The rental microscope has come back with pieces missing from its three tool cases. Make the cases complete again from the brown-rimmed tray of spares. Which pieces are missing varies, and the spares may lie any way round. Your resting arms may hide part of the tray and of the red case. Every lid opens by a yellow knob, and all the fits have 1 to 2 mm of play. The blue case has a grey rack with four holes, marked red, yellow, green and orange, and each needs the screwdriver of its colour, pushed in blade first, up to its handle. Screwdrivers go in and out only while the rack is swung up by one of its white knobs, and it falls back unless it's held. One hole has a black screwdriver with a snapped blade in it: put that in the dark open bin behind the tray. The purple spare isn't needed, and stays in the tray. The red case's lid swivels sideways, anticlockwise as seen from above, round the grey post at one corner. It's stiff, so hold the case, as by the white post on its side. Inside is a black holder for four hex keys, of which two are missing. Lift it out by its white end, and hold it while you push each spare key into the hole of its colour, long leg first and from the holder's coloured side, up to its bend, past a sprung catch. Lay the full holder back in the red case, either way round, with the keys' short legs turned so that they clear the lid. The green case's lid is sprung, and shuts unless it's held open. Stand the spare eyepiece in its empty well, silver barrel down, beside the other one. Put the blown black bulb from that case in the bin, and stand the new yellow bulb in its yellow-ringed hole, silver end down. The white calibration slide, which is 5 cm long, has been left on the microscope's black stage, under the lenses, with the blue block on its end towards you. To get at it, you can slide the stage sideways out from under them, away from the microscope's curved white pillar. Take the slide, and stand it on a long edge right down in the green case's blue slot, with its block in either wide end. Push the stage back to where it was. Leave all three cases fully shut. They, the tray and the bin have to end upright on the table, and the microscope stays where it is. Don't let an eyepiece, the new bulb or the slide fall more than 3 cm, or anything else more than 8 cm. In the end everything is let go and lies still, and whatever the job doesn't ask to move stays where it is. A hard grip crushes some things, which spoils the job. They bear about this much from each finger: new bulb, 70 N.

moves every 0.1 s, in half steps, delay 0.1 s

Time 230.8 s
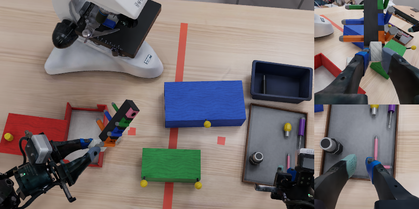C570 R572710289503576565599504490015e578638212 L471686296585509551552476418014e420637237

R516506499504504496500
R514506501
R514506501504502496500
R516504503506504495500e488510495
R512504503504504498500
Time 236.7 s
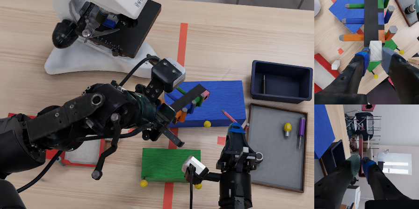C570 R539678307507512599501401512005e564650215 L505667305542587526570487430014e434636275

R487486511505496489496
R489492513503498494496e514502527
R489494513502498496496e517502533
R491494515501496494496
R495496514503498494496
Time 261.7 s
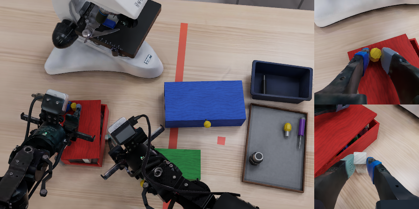C570 R475709310445555563575500566017e544657249 L454706325524556579595501470015e431649239

L527504488
L521502488
L519502488
L517504490498506498490
L517504490498506498490
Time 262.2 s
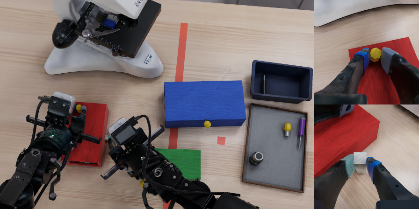C570 R475709310445555563575500566017e544657249 L456706324523556580596502471015e432650238

L517504490498506498490
L513502493498506498490
L508502497498506498490
L502500500498506498490
L500500500500506498490
R500500500500500500522 L502500498500504498520
R500500500500500500522 L502500500500502498520
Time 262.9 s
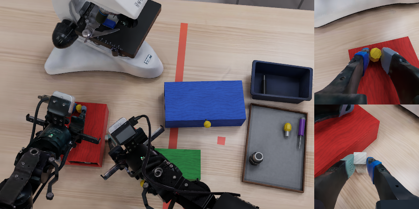C570 R475709310445555563575500566019e544657249 L456706324525556579595502469017e431649238

R500500500500500500516 L500500500500500500516
L496500500
L496498500
L496498502
L496498502
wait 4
R517474488 L493476485
R532450479502502500500 L487454471
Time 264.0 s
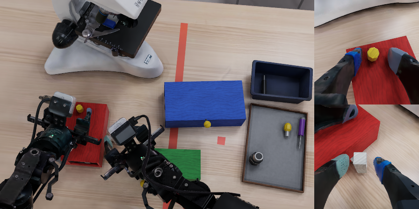C570 R475708310445555563575500566038e545657248 L457706323526557578595501468034e431649238

R553434507509510505489 L485438509508506497493
R565438534511518507489 L489432555514510495493
R574434560513524507485 L486428588520510494487
R572432566513522509490 L483430596520508494490
R571430570515522509486 L485432596517508492486
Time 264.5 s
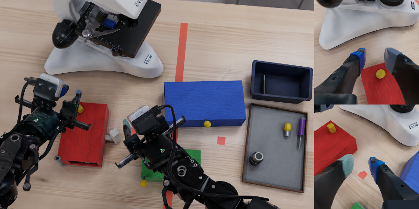C570 R487693315450547572582500557022e556655246 L454691332532549581593500463022e427645241

R573428572517524509490 L485430598517508492490
R571426570517524509486 L485434596518510494485
R571426570517524509491 L486436594518510494490
R544452546511514505500 L493464557510506495500
R518478518504506502500 L496488520
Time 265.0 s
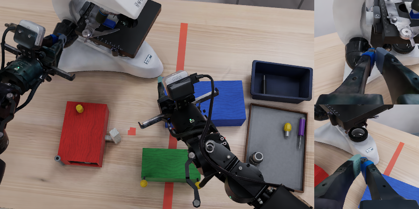C570 R503677331462535586591499541000e561653248 L450675355541534585590501456000e429645257

R504494504e495504494 L502506498
Re495504492 L506506497
L506504497
R496502496 L504502498
R498500498 L502502500
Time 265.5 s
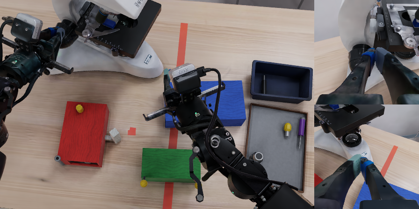C570 R505675333463534587592499539000e561653248 L450674356541534585590500456000e430644259

hold
hold
hold
hold
L516508517
L527518536500498502500
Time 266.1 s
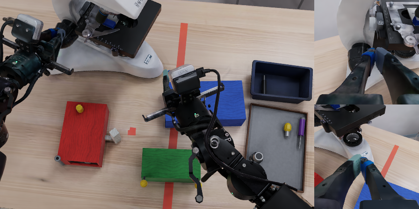C570 R505675333463534587592500539000e561653248 L450675356542535584590500456000e430645260

L536512523
L532504501
L531500487
L538500480
L544502480
